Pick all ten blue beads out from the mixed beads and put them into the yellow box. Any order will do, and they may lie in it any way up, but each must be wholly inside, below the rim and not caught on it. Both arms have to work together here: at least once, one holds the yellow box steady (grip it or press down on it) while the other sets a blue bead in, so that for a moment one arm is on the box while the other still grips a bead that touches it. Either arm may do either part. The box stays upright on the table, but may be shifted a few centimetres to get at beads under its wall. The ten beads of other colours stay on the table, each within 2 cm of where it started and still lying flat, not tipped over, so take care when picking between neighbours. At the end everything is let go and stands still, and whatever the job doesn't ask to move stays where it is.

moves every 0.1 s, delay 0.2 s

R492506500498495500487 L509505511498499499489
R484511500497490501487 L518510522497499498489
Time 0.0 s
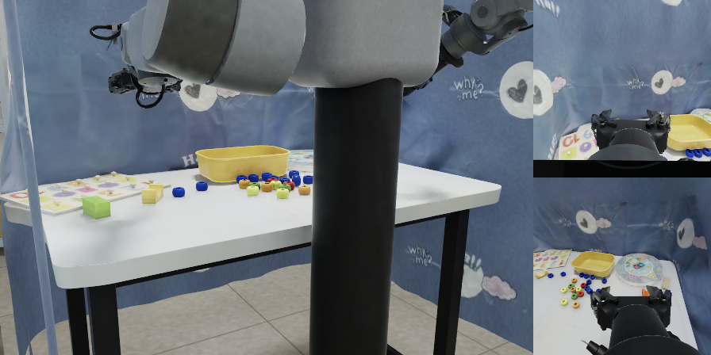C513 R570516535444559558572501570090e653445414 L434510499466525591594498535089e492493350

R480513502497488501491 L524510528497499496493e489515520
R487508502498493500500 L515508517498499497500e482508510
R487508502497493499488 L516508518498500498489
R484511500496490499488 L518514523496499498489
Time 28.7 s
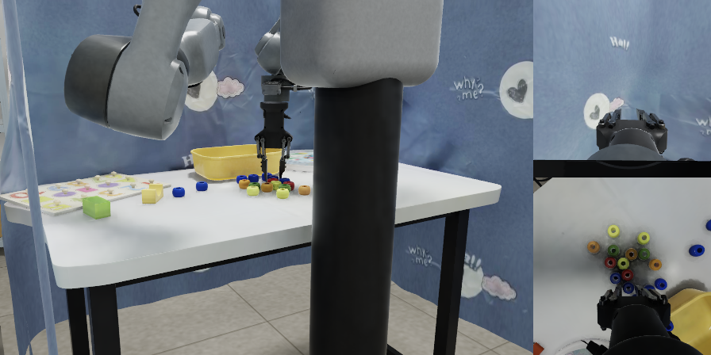C513 R504566533501600500400501509027e561416541 L403492498410508543543500590039e464504377

R498460505501505501483
R487452523504510504483
R482456536506516505490e520481500
R489475525504511503490e513492500
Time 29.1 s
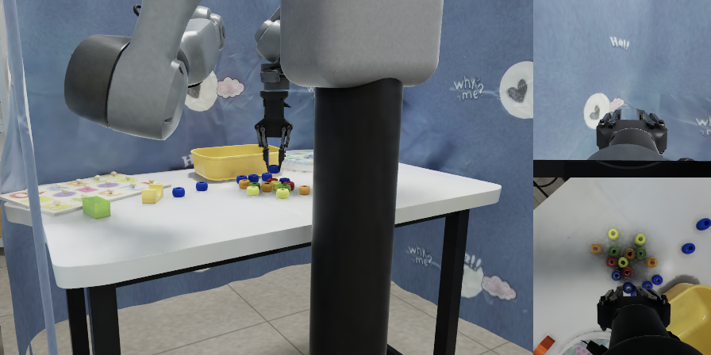C513 R503557535500600500401500515027e563412541 L403492498410508543543500590039e464504377

R495492509501503502490
hold
hold
hold
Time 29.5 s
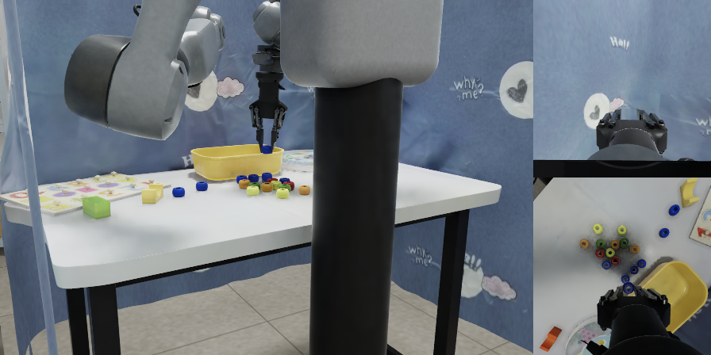C513 R500549542497600505404496526027e568407541 L403492498410509543543500590039e464504377

hold
R494497514501502500490
R487494527501504501490
R485493527502503501490
R485496527502503501490
R483499528501504501490
R485500527501504501490
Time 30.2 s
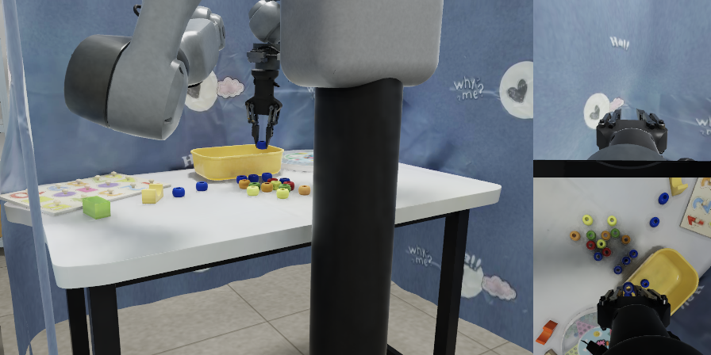C513 R495547553496600507405494531027e566408541 L403492498410509543543500590039e464504377

R485505526502504501490
R484509528502504501490
R486509523501503501490
R489517519501504502490
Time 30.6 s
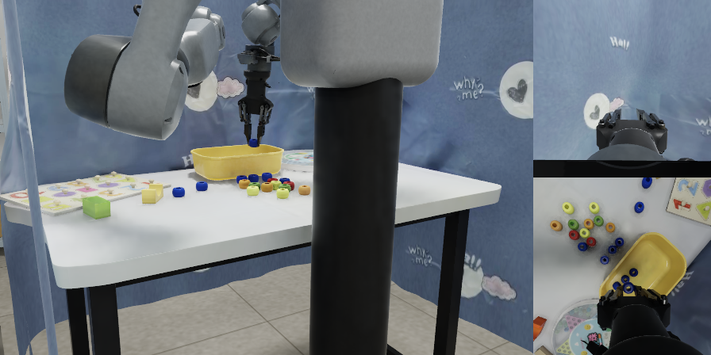C513 R490548563495599509407492536027e562412541 L403492498410509543543500590039e464504377

R489526517501505502490
R494520509500503501490
R495518502e496520500
R495520502e496522500
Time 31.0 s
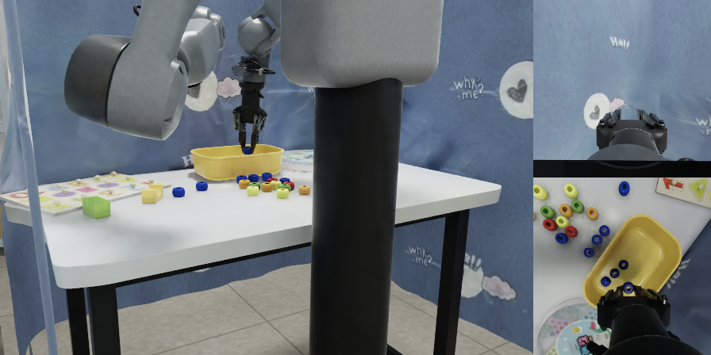C513 R487555572494599511409490541027e558419541 L403492498410509543543500590039e464504377

R498523500
R498521500
R497512500500500500515
R498506499500500499515
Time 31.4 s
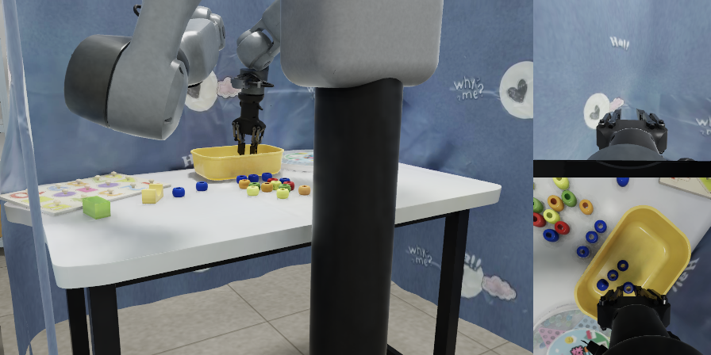C513 R486563573493599511410489541027e557426540 L403492498410509543543500590039e464504377

R501480495499504499511
R504457489497507500500e520475505
R508452479496512500500e529472506
R516460470494517499500
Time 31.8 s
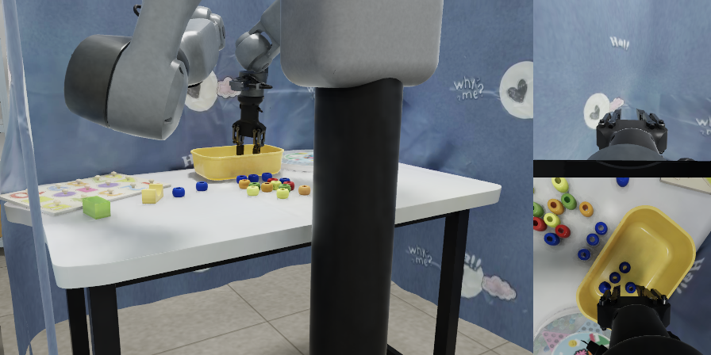C513 R487561570496599510411492545040e557426540 L403492498410509543543500590039e464504377

R519467461492517499500
R519466464494517499500
R511479479497509499500
R502492493e503492499
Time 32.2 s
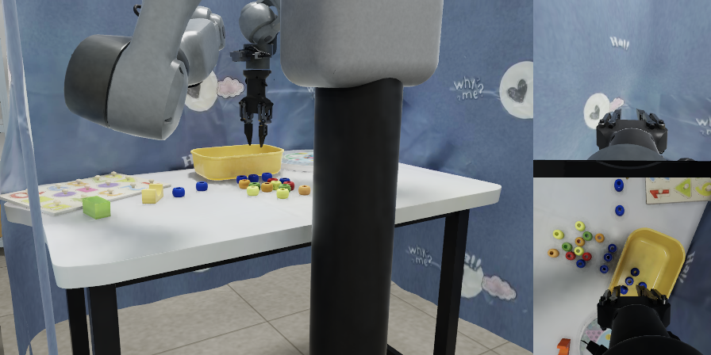C513 R495544556500600501427499568040e568416542 L403492498410509543543500590039e464504377

hold
hold
R498499499
R498499499
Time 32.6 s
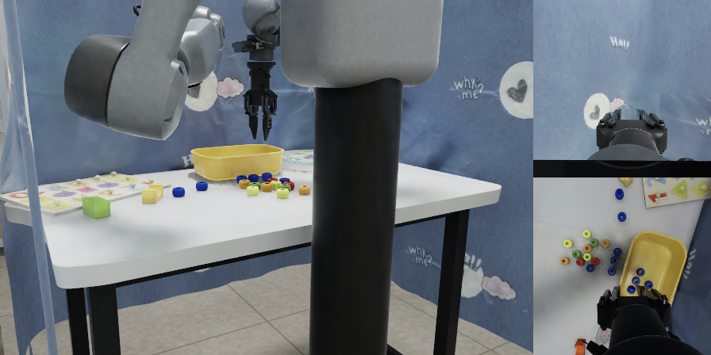C513 R496542555500600500428500569040e571414542 L403492498410509543543500590039e464504377

hold
hold
hold
hold
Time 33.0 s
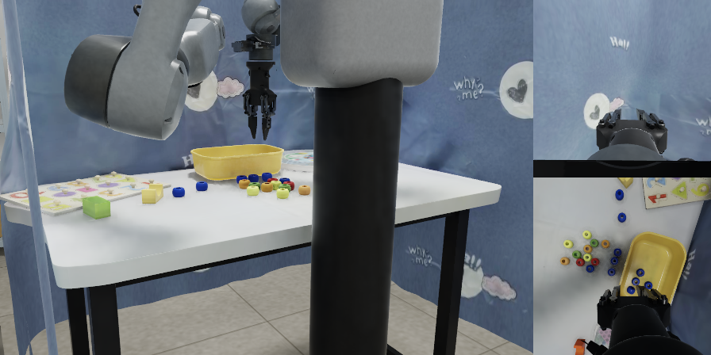C513 R495542555500600500428500569040e571413542 L403492498410509543543500590039e464504377

R508501487
R515502474499501500500
R516503473
R516504475e508491499
R517505472e506489499
R518505476500501499500
